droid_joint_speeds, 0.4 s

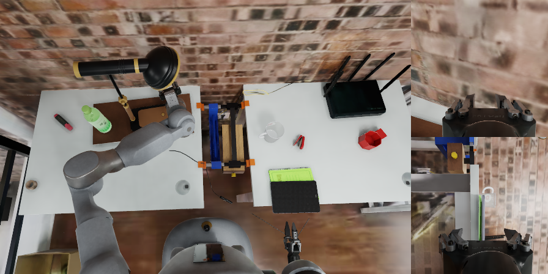R joints -120 50 4 80 -46 -13 81, 134 -357 5, 100 -1 4, -4 -1 100, 82. L joints -2 -62 63 -76 -101 -9 -66, 758 159 165, 86 26 -44, 32 -95 6, 41. Camera 168 5 1148, 31 -1 -95, -4 -100 0

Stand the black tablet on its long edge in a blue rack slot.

[-0.01, 0.00, 0.01, 0.03, 0.01, -0.02, -0.02, 0.59, 0.00, 0.00, 0.00, 0.00, 0.00, 0.00, 0.00, 0.59]
